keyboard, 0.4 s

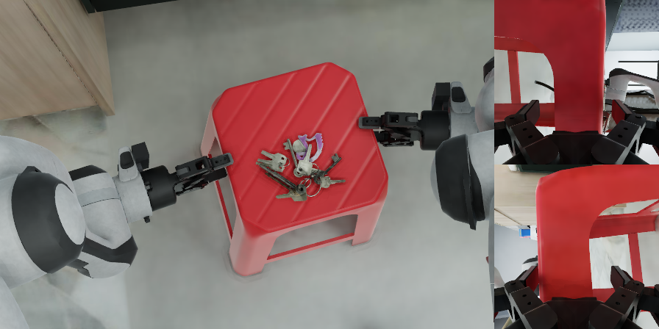R 218 1210 340, -98 18 6, 18 98 -2, 85. L -40 1201 269, 92 16 35, 15 -99 5, 85. Camera 1171, 0 98 22, 100 0 0

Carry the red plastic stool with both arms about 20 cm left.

-
